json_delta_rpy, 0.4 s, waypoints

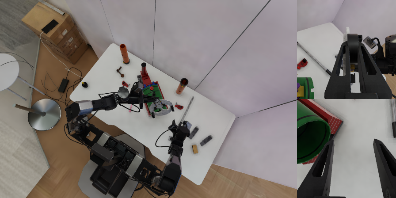R 386 -240 173, 66 30 -69, -4 -90 -43, 47. L 393 -51 392, 54 -83 -12, -70 -52 49, 12. Camera 165 -159 1323, 22 14 -97, 53 -85 0

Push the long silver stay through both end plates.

{"right": {"position": {"x": -11.9, "y": -34.5, "z": -91.8}, "rotation": {"roll": -16.8, "pitch": -2.1, "yaw": 4.1}, "grip": 0.50}, "left": {"position": {"x": 1.7, "y": 2.3, "z": 2.8}, "rotation": {"roll": -0.3, "pitch": -0.6, "yaw": 0.1}, "grip": 0.00}}
